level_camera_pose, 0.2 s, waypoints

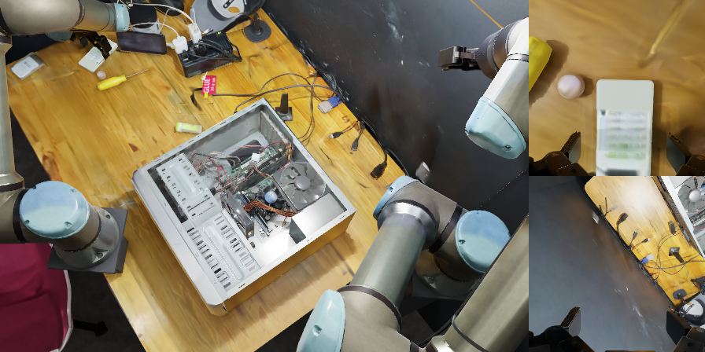R 376 705 527, 3 87 49, -100 0 8, 88. L -551 1299 1026, 0 100 0, -85 0 53, 87. Camera 1329, 1 92 40, 100 -1 0
R594676382503587549400500508088 L362825507500600500415500553087

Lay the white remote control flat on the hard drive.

L362828506500600500415500553087
